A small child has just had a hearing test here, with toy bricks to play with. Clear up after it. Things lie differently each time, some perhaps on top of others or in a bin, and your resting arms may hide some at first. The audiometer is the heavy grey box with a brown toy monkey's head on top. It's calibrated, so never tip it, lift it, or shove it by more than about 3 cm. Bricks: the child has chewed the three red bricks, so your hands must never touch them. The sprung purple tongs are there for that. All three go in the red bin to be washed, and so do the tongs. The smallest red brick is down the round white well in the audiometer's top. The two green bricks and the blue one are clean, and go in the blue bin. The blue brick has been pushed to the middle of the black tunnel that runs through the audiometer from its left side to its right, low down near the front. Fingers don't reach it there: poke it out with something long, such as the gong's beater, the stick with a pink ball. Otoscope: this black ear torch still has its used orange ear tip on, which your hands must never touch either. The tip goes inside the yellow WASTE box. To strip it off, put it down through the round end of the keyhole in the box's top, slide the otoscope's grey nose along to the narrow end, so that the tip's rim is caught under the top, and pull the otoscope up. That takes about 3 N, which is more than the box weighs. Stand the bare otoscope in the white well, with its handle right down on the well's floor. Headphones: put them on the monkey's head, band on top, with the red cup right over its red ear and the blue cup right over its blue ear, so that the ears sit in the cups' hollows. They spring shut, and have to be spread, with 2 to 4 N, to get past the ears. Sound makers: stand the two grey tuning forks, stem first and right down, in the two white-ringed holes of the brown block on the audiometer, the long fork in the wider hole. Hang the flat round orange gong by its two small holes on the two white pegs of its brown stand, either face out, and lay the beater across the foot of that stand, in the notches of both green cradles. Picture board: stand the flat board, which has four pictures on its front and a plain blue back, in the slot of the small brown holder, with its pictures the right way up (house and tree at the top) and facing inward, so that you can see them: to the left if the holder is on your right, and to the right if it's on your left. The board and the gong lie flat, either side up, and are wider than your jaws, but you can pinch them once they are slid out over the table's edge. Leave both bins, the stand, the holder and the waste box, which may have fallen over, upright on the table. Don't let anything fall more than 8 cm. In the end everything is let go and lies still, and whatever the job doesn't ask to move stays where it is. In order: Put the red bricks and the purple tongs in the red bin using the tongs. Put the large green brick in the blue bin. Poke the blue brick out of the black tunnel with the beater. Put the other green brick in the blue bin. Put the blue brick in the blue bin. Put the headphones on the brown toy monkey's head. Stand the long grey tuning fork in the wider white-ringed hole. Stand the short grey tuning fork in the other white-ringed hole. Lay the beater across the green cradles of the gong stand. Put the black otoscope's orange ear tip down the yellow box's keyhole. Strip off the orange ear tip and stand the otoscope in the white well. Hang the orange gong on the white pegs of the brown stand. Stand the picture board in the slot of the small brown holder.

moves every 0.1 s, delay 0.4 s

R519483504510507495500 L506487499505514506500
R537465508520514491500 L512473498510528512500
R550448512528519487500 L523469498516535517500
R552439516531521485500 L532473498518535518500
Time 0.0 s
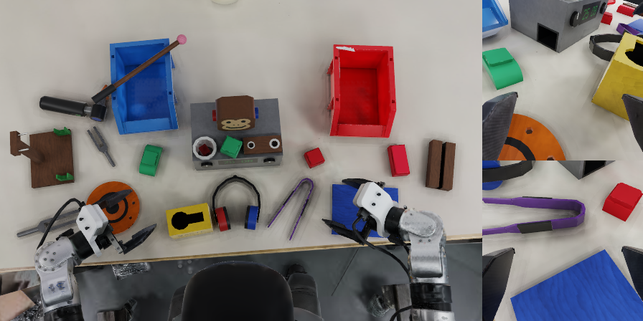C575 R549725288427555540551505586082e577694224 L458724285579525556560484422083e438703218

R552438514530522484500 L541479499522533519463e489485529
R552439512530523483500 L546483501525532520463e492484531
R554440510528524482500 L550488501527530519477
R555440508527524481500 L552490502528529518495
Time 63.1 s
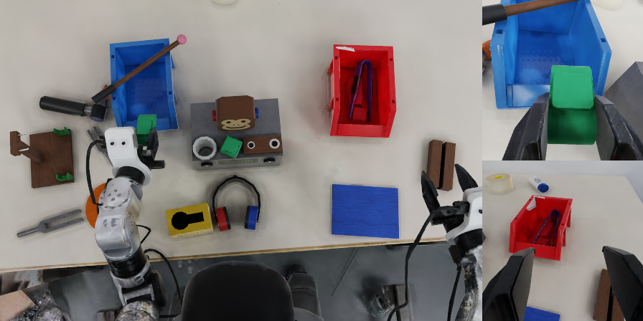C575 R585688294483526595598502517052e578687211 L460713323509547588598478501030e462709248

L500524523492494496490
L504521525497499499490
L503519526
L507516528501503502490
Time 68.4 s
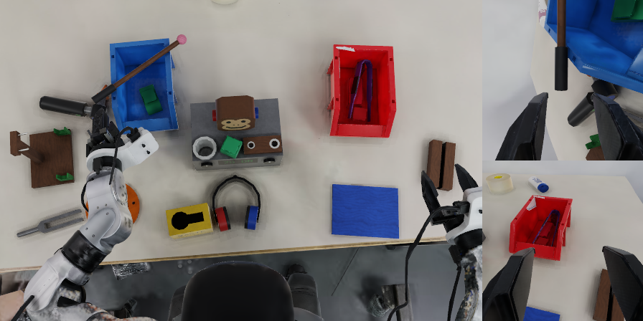C575 R585688294483526595598502517052e578687211 L441708326481539590525591466035e432689245

hold
hold
L498503506
L495506512
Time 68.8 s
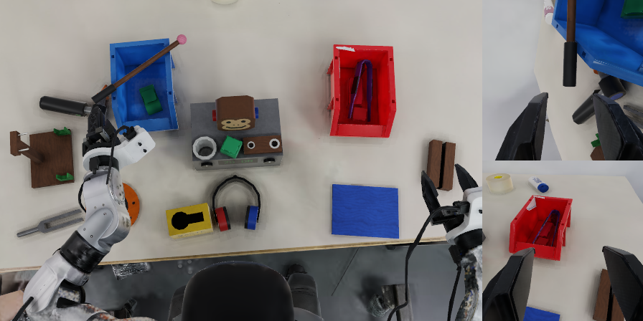C575 R585688294483526595598502517052e578687211 L440707326479538590525591468035e432689245

L494509515501501500500
L495511515
L497511513
L497509512
L498508510
L498508509
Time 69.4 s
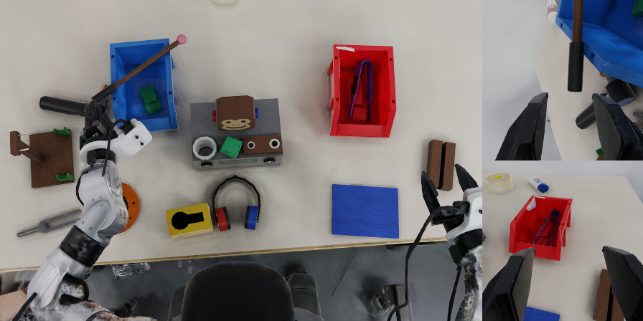C575 R585688294483526595598502517052e578687211 L437708330479536591525592469035e433690247

L499507509
L499507509
L500505506
L501504503
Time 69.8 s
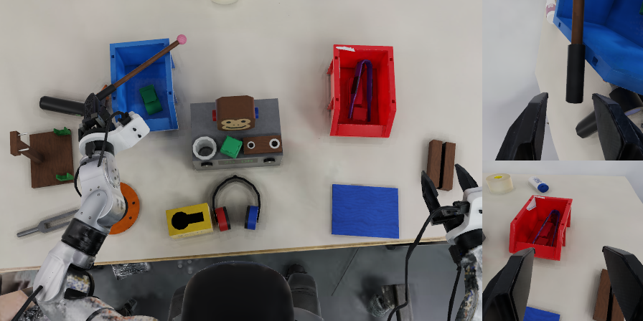C575 R585688294483526595598502517052e578687211 L436710334479536591525592470035e435691249

L502502501500501500464
L503501501500501500464
L503501500500501500480
L502501500500501500486
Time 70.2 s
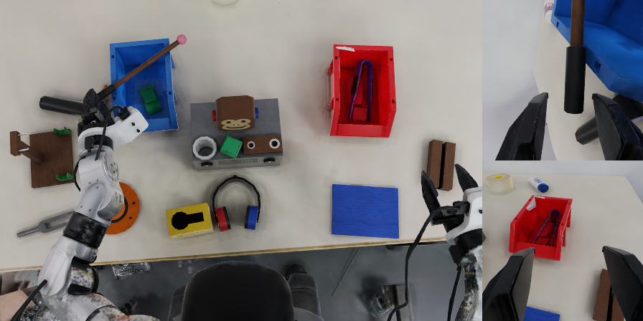C575 R585688294483526595598502517052e578687211 L435712337479536591525592469035e436691251

L502501500500501500486
L502501500500501500486
L501494500
L500488500
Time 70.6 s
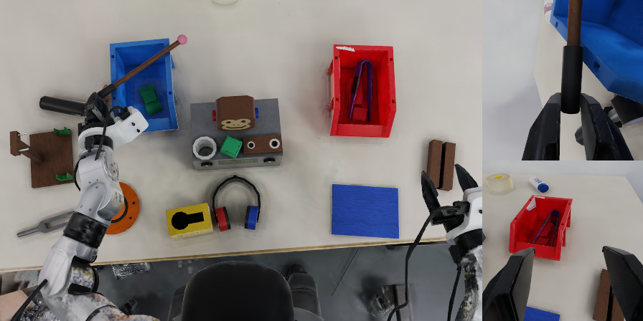C575 R585688294483526595598502517052e578687211 L435712337479536591525592469014e436691251

L501483500
L501482500
L500475499
L499468499
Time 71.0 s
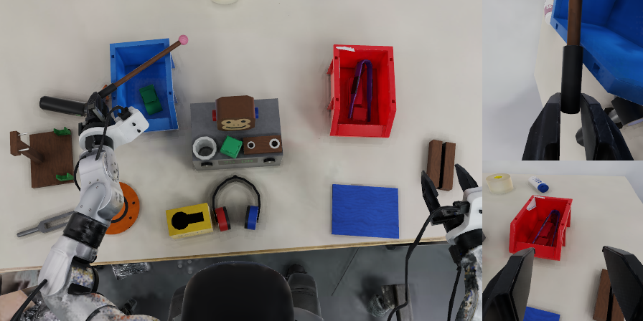C575 R585688294483526595598502517052e578687211 L435711337480536591524592469014e436690251

L500475500
L500488500
L499497500
L499497500
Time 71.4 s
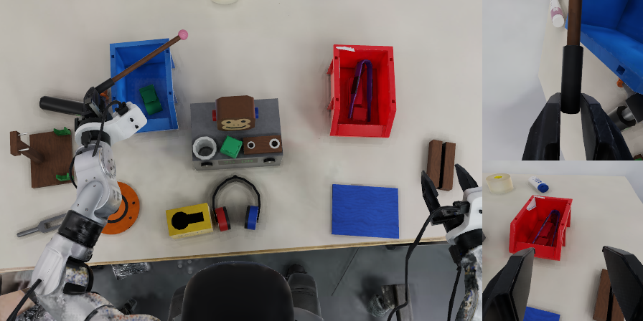C575 R585688294483526595598502517052e578687211 L436704337480536591524592469014e435688252

L499497500
L499497500
L499497500
hold
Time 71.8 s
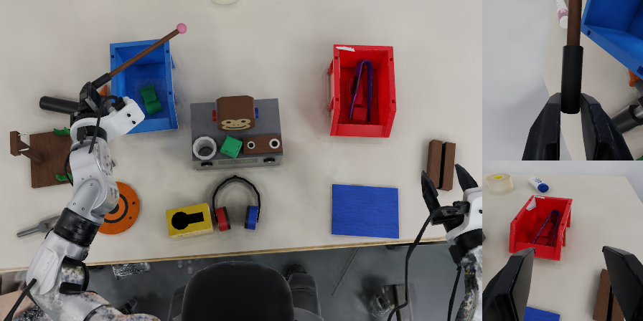C575 R585688294483526595598502517052e578687211 L436700337480536591524592468014e434685252

hold
hold
hold
hold
L495504492494504493490
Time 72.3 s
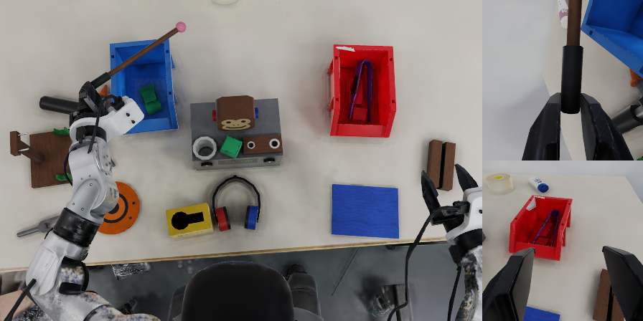C575 R585688294483526595598502517052e578687211 L435700337480536591525592469014e433685252

L491509483487508486490
L491511478484511483490
L495511479485512483490
L493511480486512487490
L492511480487512489490
L492511480488512491490
L491511479488511491490
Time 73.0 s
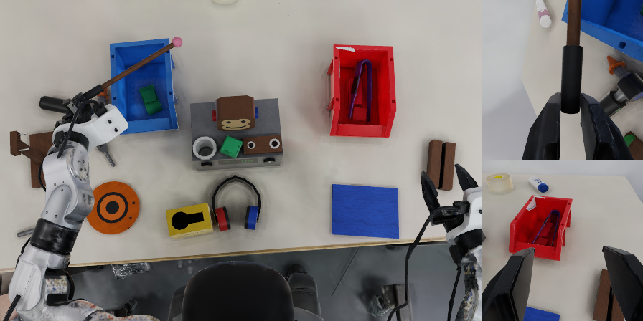C575 R585688294483526595598502517052e578687211 L432702331493551586533582454014e429681247

L491512480487510496490
L492513481487510501490
L492514482487510505490
L492517481486511507490
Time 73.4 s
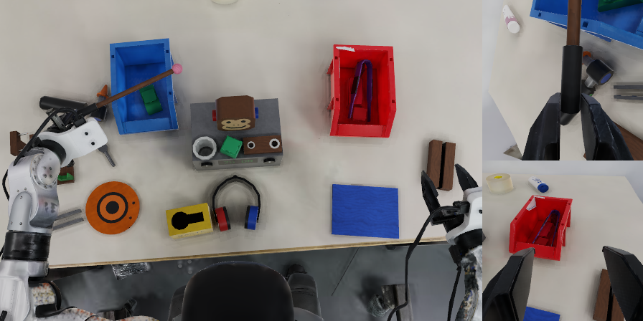C575 R585688294483526595598502517052e578687211 L429706324511564576534570437014e427678243

L493517481486510508490
L495517482486509509490
L500522480482512514490
L504525478479515518490
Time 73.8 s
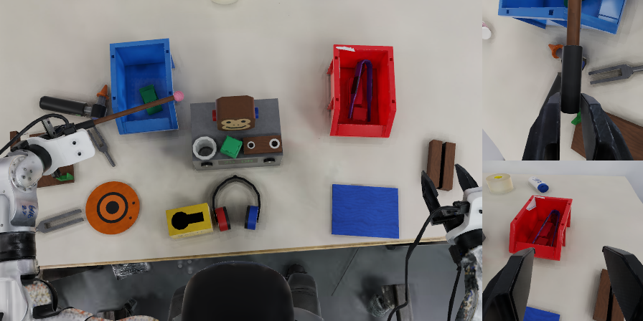C575 R585688294483526595598502517052e578687211 L427708318520574565525560424014e426676243

L502521483484511513490
L500515489491505507490
L499508494496501502490
L499505496
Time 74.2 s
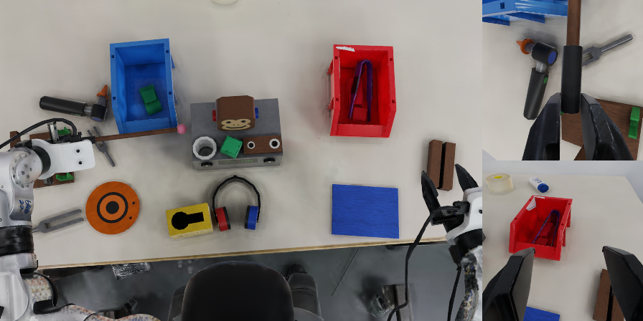C575 R585688294483526595598502517052e578687211 L427712313517586548506548413014e427675245

L499505497
L499505497
L498504497
L499503498
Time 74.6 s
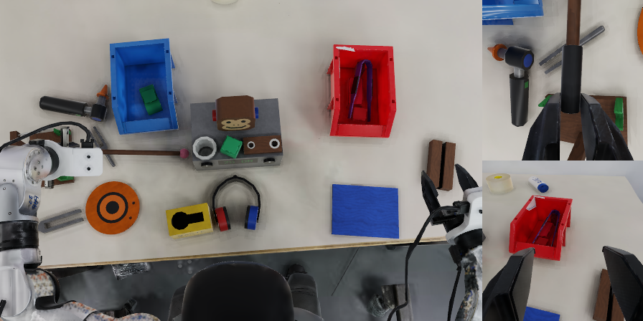C575 R585688294483526595598502517052e578687211 L427716310512591539495540408014e427674247

hold
hold
hold
L506500500
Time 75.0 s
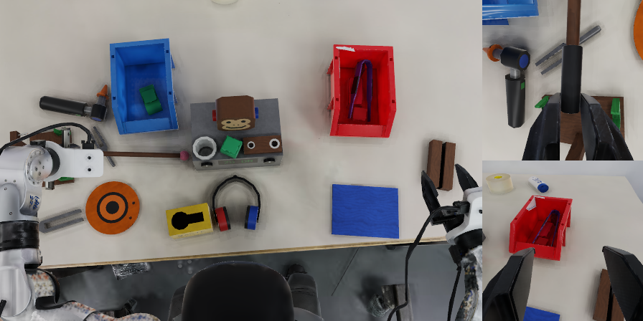C575 R585688294483526595598502517052e578687211 L427717310512592538495538408014e427674247

L512501500
L520500501
L523499502
L526500502
L528502502501501498490
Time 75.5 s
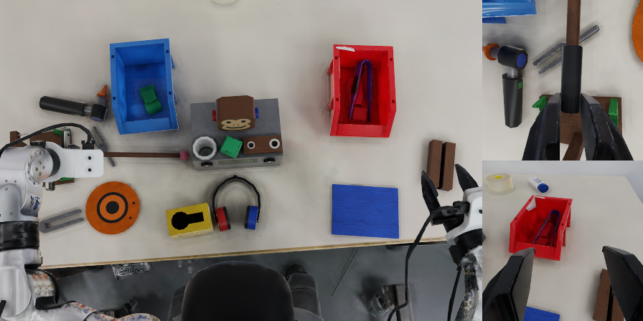C575 R585688294483526595598502517052e578687211 L428717309512592537496538407014e427675247

L528509502501500494490
L525515502501500491490
L524517502501500489490
L525516503502501489490
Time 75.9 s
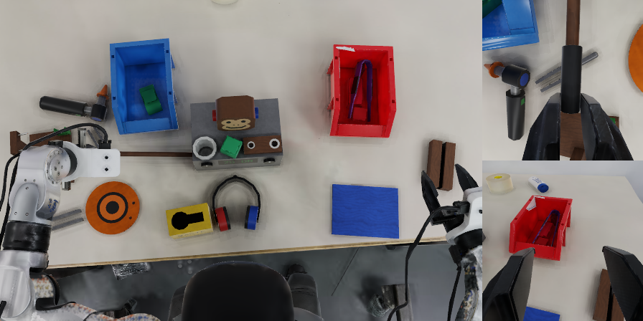C575 R585688294483526595598502517052e578687211 L435717310512592537496538408014e427675246

L526514503502500490490
L526511503502500491490
L528509503501500493490
L530509503501501493490
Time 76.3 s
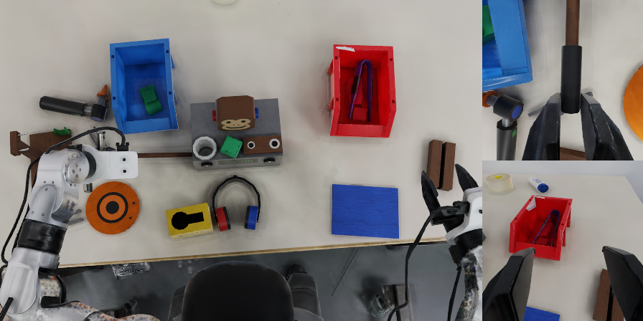C575 R585688294483526595598502517052e578687211 L444723310522590537500538408014e428679247

L529508503501501495490
L528505503502501495490
L526503503502501497490
L524501503502501498490
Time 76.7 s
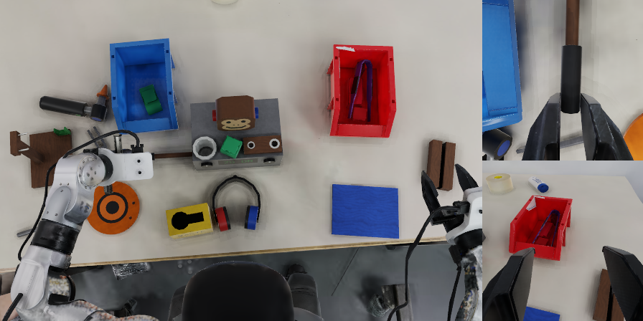C575 R585688294483526595598502517052e578687211 L453728310531587538505539408014e430684247

L522500503
L520498503
L520497503
L519496503
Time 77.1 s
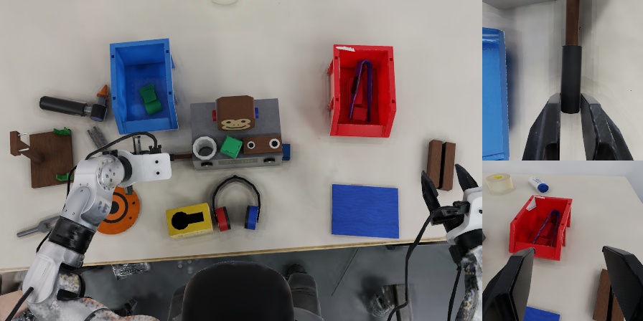C575 R585688294483526595598502517052e578687211 L462731311536585538508538408014e433687249

L520497503
L520497503
L514496503
L508496502
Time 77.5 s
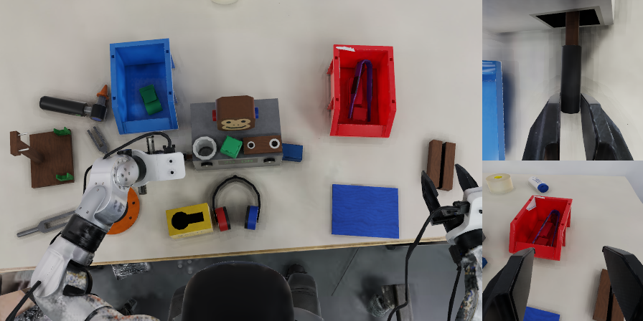C575 R585688294483526595598502517052e578687211 L468732311536585538508538408014e435689251

L491496501e497501495
L478496500502502500490
L470494501502502501490
L471492502502501501490
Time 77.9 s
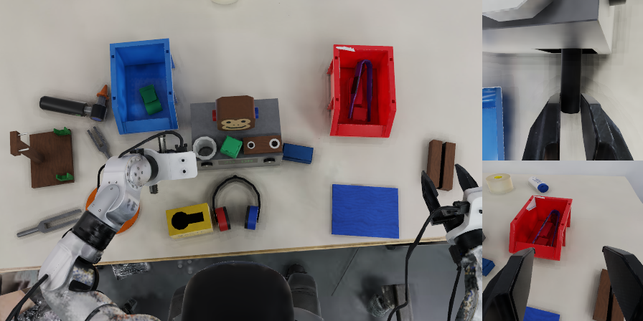C575 R585688294483526595598502517052e578687211 L472732311536585538508538408014e436690252

L476491501502502502490
L477489500502502503490
L474486500501502505490
L471484499501501506490
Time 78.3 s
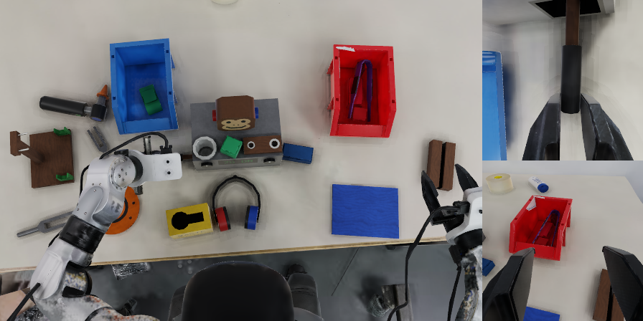C575 R585688294483526595598502517052e578687211 L464731311534586538507538408014e434688250

L468480500501501508490
L467476500501501510490
L467474500500501513490
L468472501500501515490
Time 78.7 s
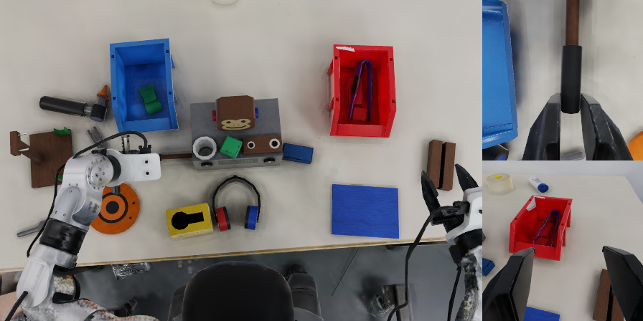C575 R585688294483526595598502517052e578687211 L453728310530588538504538408014e431684248

L472481501501501510490
L477491500501501505490
L482498499
L485498500
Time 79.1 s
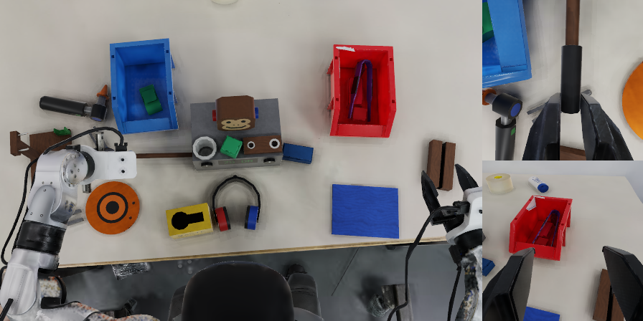C575 R585688294483526595598502517052e578687211 L441721310518591537499538407014e428678246

L488498501
L490497501
L491497502
L492496502
